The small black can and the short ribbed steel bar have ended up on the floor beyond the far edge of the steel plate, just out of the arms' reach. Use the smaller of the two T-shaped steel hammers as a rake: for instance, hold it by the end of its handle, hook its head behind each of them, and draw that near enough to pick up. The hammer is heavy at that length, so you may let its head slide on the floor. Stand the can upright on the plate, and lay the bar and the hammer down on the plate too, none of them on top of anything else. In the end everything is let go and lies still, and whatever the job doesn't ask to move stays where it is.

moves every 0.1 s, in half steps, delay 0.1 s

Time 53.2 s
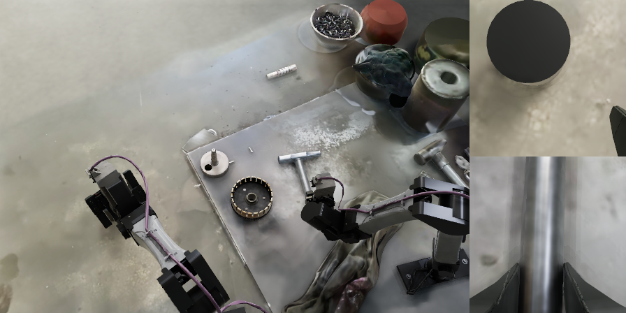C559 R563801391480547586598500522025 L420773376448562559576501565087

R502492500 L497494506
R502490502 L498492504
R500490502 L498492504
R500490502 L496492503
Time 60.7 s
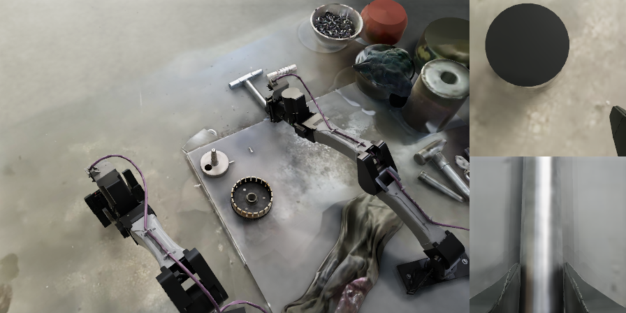C559 R535802483454541579586498551025 L419773377448562559576501565087

R530362534526534517490
R517360528526526517490
R520352531528532518490
R513350528528526518490
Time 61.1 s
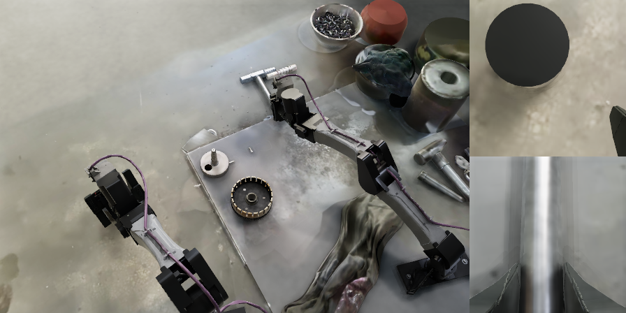C559 R540802485466540585592496538025 L419773377448562559576501565087

R510350530528522518490
R508350531528516518490
R508350531528514518490
R508350531528514518490
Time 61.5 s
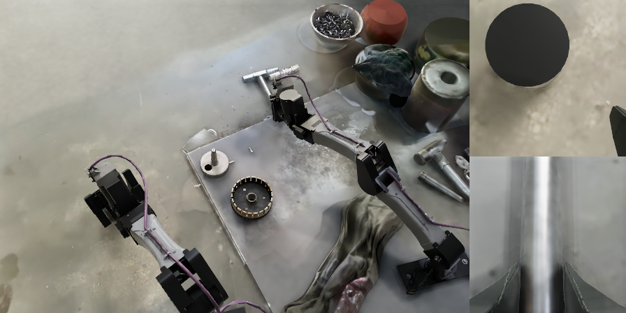C559 R540802485470540586594496535025 L419773377448562559576501565087

R508350531528514516490
R508352531528514516490
R508350531528514518490
R508350531528514518490
R508350531528514516490
R508352531528514516490
R508350531528514518490
R508350531528514518490
R500500500500500500490
hold
R500492502
R500492502
R513448512499502504490
R526406519497502508490
R541360527501500510490
R500500500500500500490
R500500500500500500490
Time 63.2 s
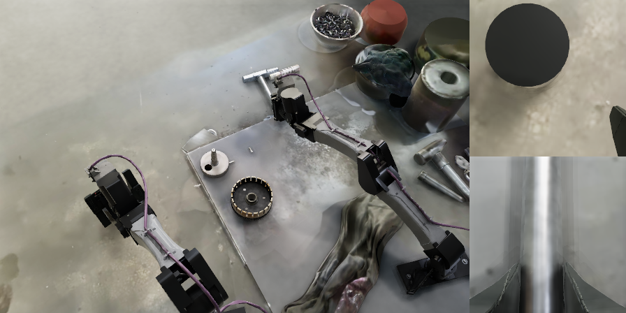C559 R542802485468543584593498536025 L419773377448562559576501565087

R496512498504506499490
R498512498504506499490
R499506506508506499490
R498496514512506502490
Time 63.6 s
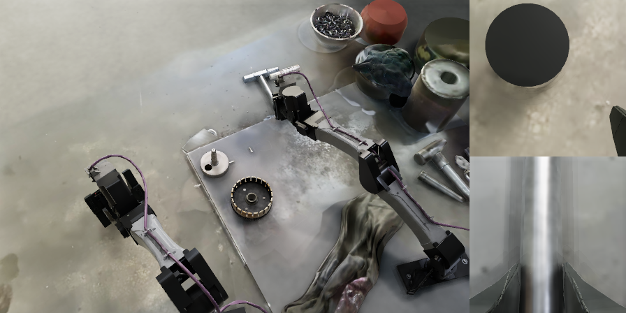C559 R542802485468544584593499537025 L419773377448562559576501565087

R497490520514504504490
R495482526517504506490
R493478521515502506490
R492476517514502504490
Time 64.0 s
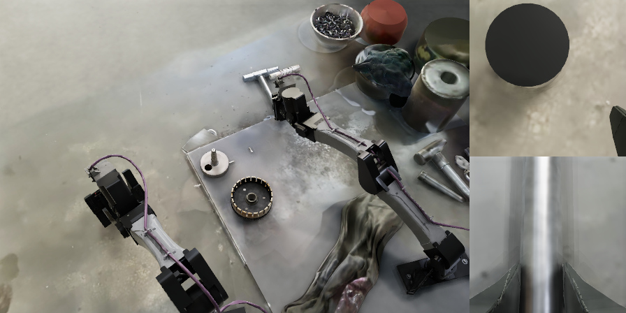C559 R542803486468542585593499536025 L419773377448562559576501565087

R492478515514502504490
R492476515514502504490
R492478515514502504490
R492478513512502504490
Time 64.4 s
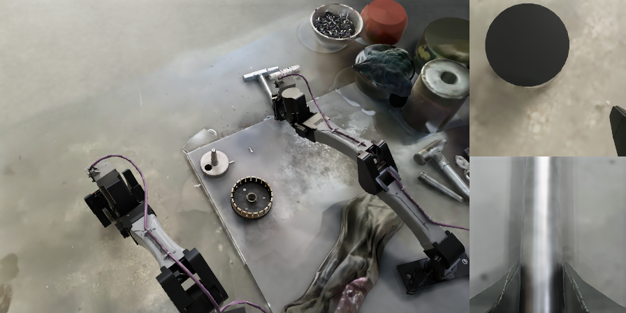C559 R541803486468541585593499536025 L419773377449562559576501565087

R492478513512502504490
R492478513512502504490
R492476513512502504490
R492476513512502504490
R493478511512500504490
R494478511510500503490
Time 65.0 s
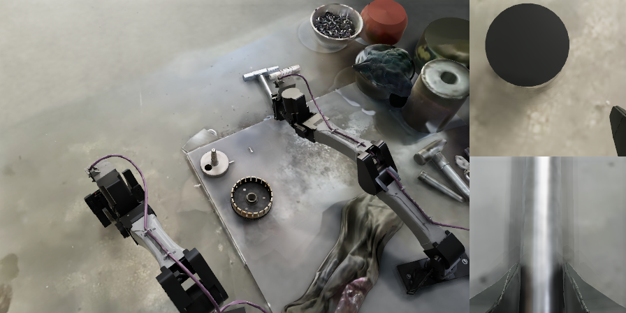C559 R541803486468540586594498535025 L419773377449562559576501565087

R495478509510500503490
R495478509510500503490
R495478509508500503490
R495478507508500503490
R495478509508500503490
R495478509508500503490
R495478509508500503490
R493478509508500503490
R502444529517496510490
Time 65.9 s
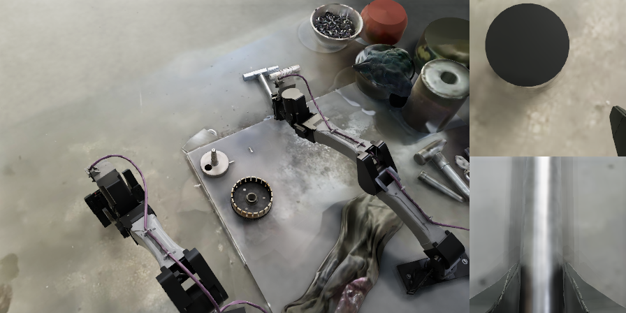C559 R541803487468539586594498535025 L419773377449562559576501565087

R512410546526490517490
R525370558532482518490
R536332561534474518490
R524332545528478516490
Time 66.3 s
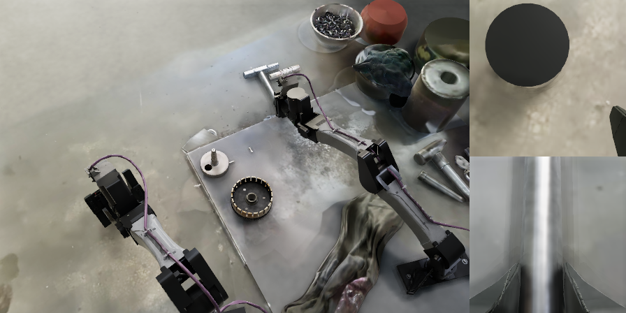C559 R544803492464533587592499539025 L419773377449562559576501565087

R508334529526484515490
R490336515524490517490
R481340508524490517490
R479340507524492517490
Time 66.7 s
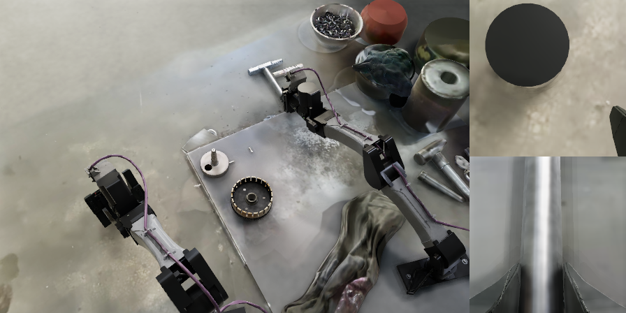C559 R549802496460532586591498542025 L419773377449562559576501565087

R479340507524492517490
R477340507524492517490
R477340507524492517490
R477340507524492517490
R477340507524492517490
R479340507524492517490
R479344505524492517490
R481356506520492517490
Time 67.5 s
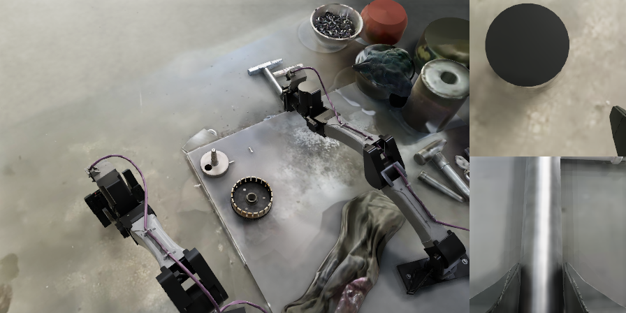C559 R548798496460530587590498543025 L419773377449562559576501565087

R500500500500500500490
R500500500500500500490
hold
hold
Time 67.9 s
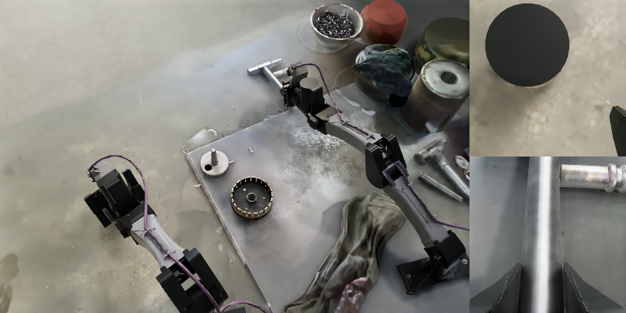C559 R548794497459526587590498543025 L419773377449562559576501565087

R508500483496502501490
R518500468494506503490
R537500446488510500490
R548496440486512500490
R552498442486514500490
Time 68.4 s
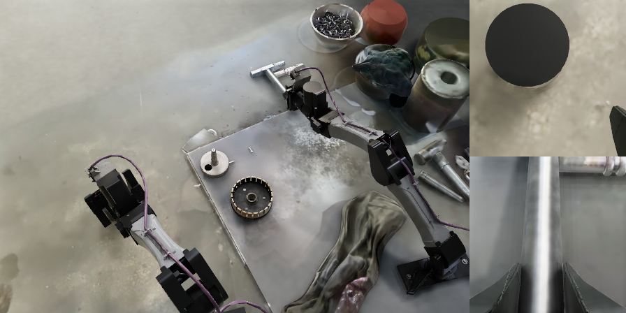C559 R551794492460528587590498543025 L419773377449562559576501565087

R537498464490512501490
R534498470494512501490
R532498472496512503490
R534498470494512503490
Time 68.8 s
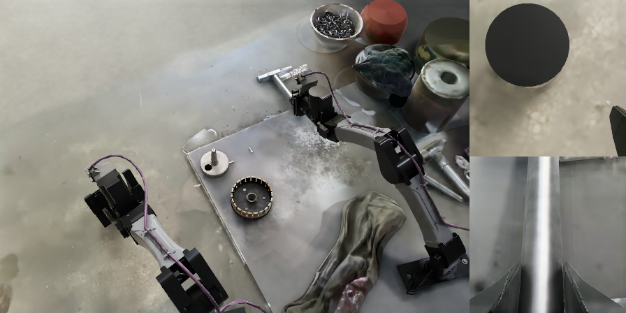C559 R556794486462531587591498540025 L419773377449562559576501565087

R532496472494512503490
R529496476496512503490
R527494479496512503490
R525494481496510503490
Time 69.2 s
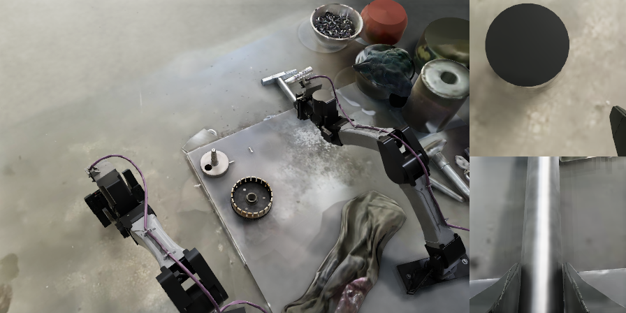C559 R560795483464532588592498539025 L419773377449562559576501565087

R527494481496510503490
R525494481496510503490
R520494484498510504490
R516494488498508504490
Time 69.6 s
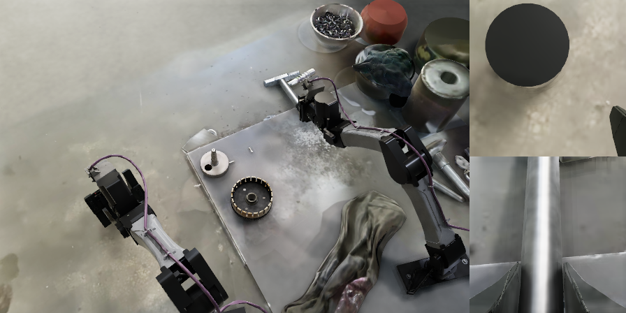C559 R561795481465532588593498538025 L419773377449562559576501565087

R513492492498508504490
R513492492498508504490
R511492491498508504490
R513492492496508503490
R513492492496508503490
R513492492498508504490
R511492491498508504490
R511492491496508503490
R513492494496508503490
R513492494498508504490
R513492494498508504490
R511492491496508503490
R514488486496494501490
R517486478494478501490
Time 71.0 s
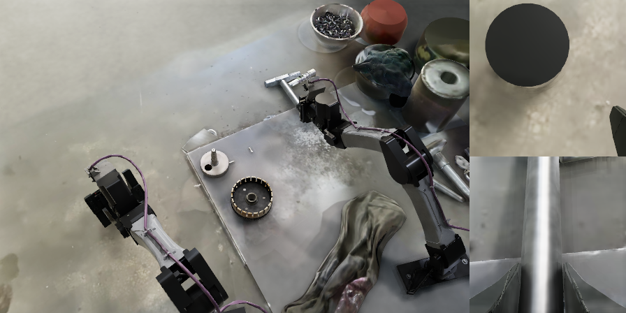C559 R562795480465532588593498537025 L419773377449562559576501565087

R517484464492464501490
R518484458492454501490
R513482443492452499490
R509482433492452501490
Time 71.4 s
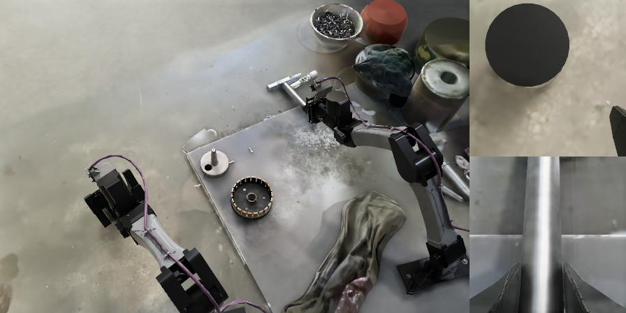C559 R568794478456535582588498548025 L419773377449562559576501565087

R506482424492468501490
R502484424494482503490
R497486429494492503490
R496486441496496503490
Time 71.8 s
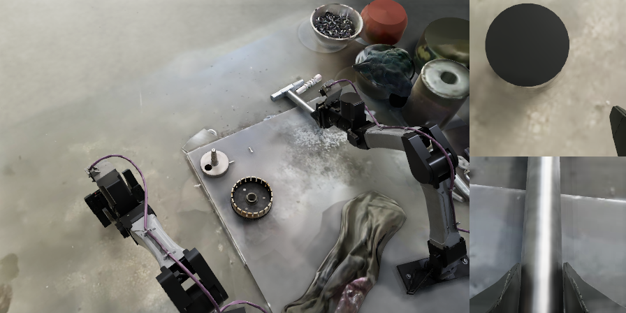C559 R573793470448539576583498556025 L419773377449562559576501565087

R491486457496496503490
R496488465497502506490
R500488468497506506490
R502490468497510506490
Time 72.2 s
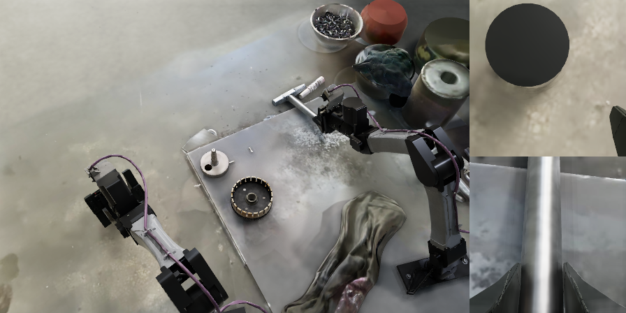C559 R574793465449539576583498556025 L419773377449562559576501565087

R504488470497512506490
R508490473497514506490
R513490475497514506490
R513490479497514506490
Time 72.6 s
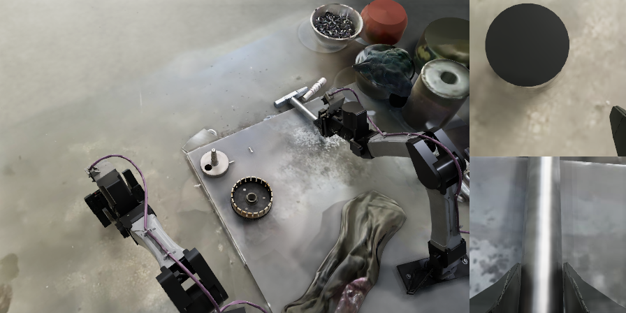C559 R574792462452539578585498553025 L419773377449562559576501565087

R512490483497512506490
R510490487498510504490
R507492489498508504490
R507492491499506504490
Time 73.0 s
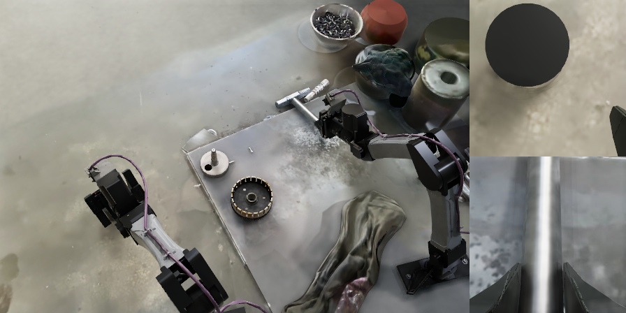C559 R575792461454539580586499550025 L419773377449562559576501565087

R507492491498506504490
R507492491498506504490
R507492491498506502490
R507492491498506502490
R507490491498506504490
R507490491499506504490
R507492491498506502490
R507492491498506502490
R507492491498506504490
R483500492499504504490
R457508490501504504490
R434516479505504507490
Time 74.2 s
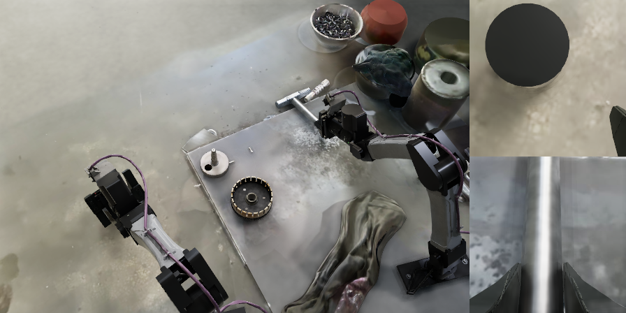C559 R575792461455539580587498549025 L419773377449562559576501565087

R413526469507502509490
R406534462505500509490
R407542452503498508490
R414550447501496508490
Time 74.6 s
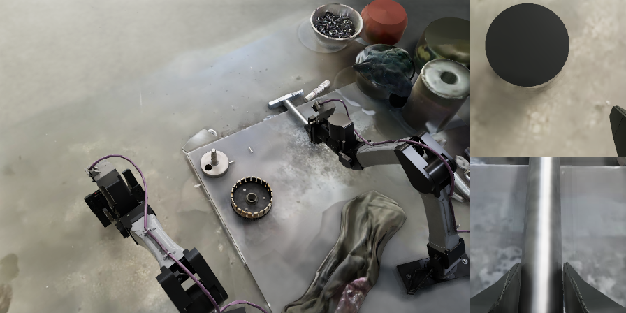C559 R565793457457532584589497546025 L419773377449562559576501565087

R419558441499496506490
R433568429497496506490
R442578418496496503490
R456580420492496501490
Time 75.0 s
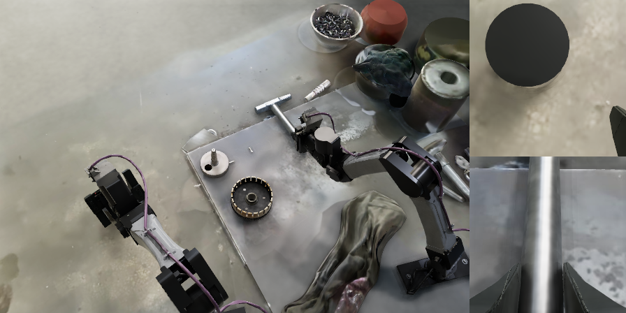C559 R554795451456524586589498546025 L419773377449562559576501565087

R485578409486498496490
R513580401483500494490
R530580391481500491490
R545576385475498487490
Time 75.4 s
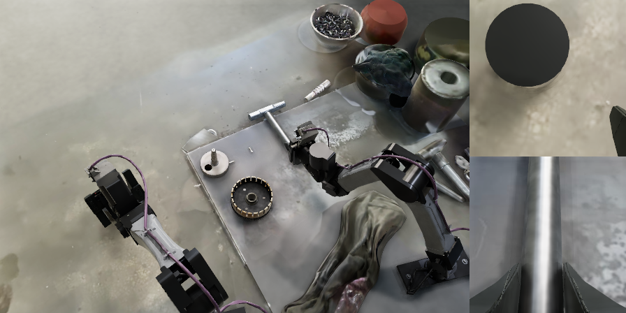C559 R550797441456520587589500545025 L419773377449562559576501565087

R555572388472496484490
R560562395472494484490
R549558420475496489490
R552556422475494489490
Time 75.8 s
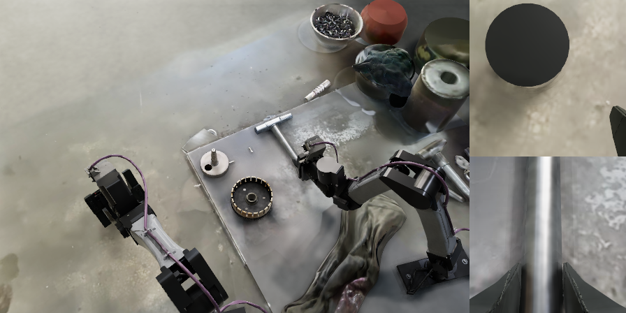C559 R556799427455527585588499547025 L419773377449562559576501565087

R561556417475494487490
R573556405474492486490
R554556422477492487490
R556554423477490487490
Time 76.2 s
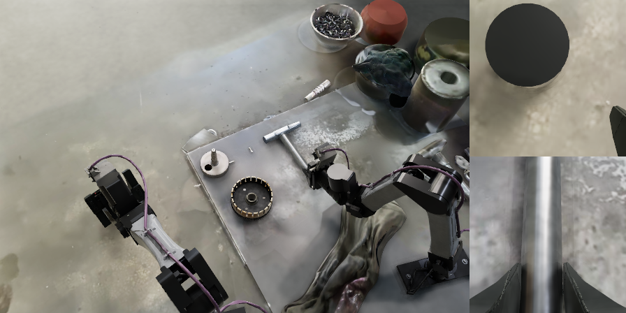C559 R563799419454532583587499549025 L419773377449562559576501565087

R561550415477490487490
R568550408477488487490
R549548430481490490532
R528548451483494492532
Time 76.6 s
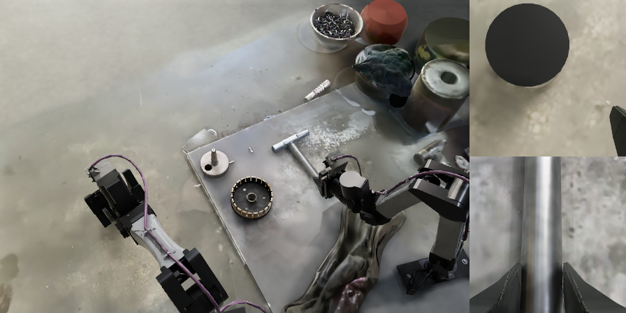C559 R571799411452536580586499552027 L419773377449562559576501565087

R519548464483494492527
R518550466483496490500
R518550466485496490500
R518552466485496490500
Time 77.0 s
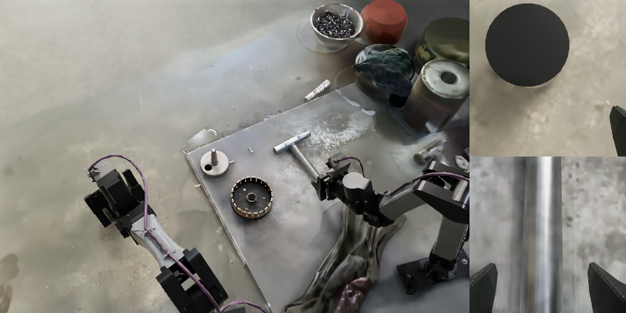C559 R572798409452537580585500552056 L419773377449562559576501565087

R518552466485496490500
R519506464483496490500
R521462462483496490500
R510416473486496496500
R494400485488496500500
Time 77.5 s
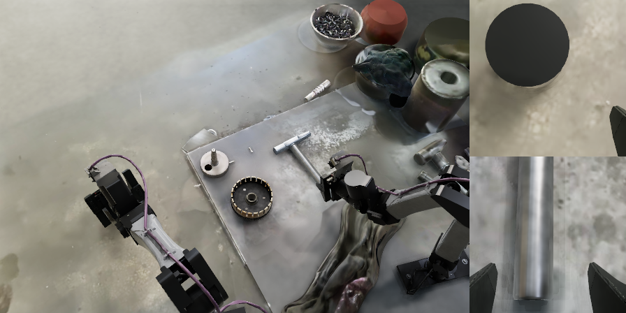C559 R575793407454543578585497552056 L419773377449562559576501565087

R489448489488496500500
R494496487488496498500
R502540484485496494500
R505552480485496492500
